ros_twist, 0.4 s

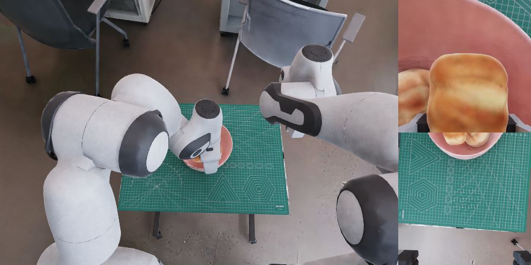R 476 -205 271, 0 0 -100, 100 10 0, 77. L 421 39 96, 0 0 -100, -98 -20 0, 49. Camera -40 42 1120, 46 2 -89, 5 -100 0

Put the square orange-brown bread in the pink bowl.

right_twist: {linear: {x: 0.000, y: 0.000, z: 0.000}, angular: {x: 0.00, y: 0.00, z: 0.00}}
right_gripper: {position: 0.078}
left_twist: {linear: {x: 0.001, y: 0.000, z: -0.026}, angular: {x: 0.00, y: 0.00, z: 0.00}}
left_gripper: {position: 0.045}
